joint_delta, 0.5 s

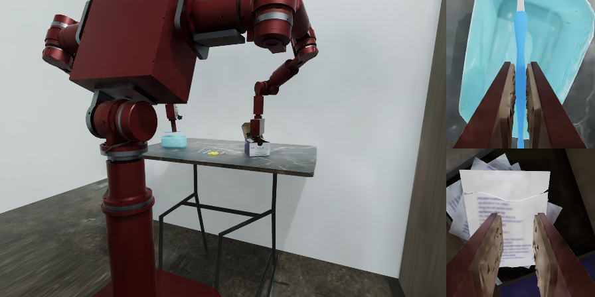R joints 13 83 -18 -52 95 69 -49, 479 -222 30, -2 0 -100, 100 9 -2, 17. L joints -2 74 -20 -81 -67 94 1, 478 250 100, 5 -8 -100, -87 -50 -1, 6. Camera -591 -509 232, 90 39 -18, 40 -92 0

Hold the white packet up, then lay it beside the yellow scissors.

R495501511505493507003499 L500501504500498505497494
